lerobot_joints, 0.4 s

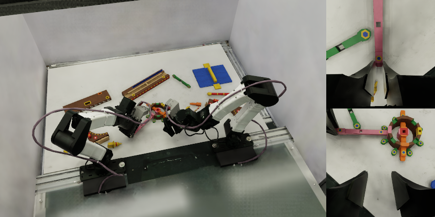R joints 79 72 21 13 34 23, 136 -29 70, 67 54 -51, 63 -78 0, 49. L joints -43 67 26 -22 4 10, 158 152 25, 29 -35 -89, -80 -60 -3, 14. Camera -595 162 1148, 61 -14 -78, -22 -98 0
{"right_j1.pos": 79.5, "right_j2.pos": 71.5, "right_j3.pos": 21.3, "right_j4.pos": 12.9, "right_j5.pos": 33.6, "right_j6.pos": 23.3, "right_grip.pos": 58, "left_j1.pos": -43.3, "left_j2.pos": 66.8, "left_j3.pos": 25.6, "left_j4.pos": -21.5, "left_j5.pos": 3.6, "left_j6.pos": 10.1, "left_grip.pos": 16}

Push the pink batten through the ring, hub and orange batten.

{"right_j1.pos": 79.5, "right_j2.pos": 71.5, "right_j3.pos": 21.3, "right_j4.pos": 12.9, "right_j5.pos": 33.6, "right_j6.pos": 23.3, "right_grip.pos": 59, "left_j1.pos": -43.6, "left_j2.pos": 70.6, "left_j3.pos": 27.9, "left_j4.pos": -20.0, "left_j5.pos": 3.7, "left_j6.pos": 10.2, "left_grip.pos": 12}
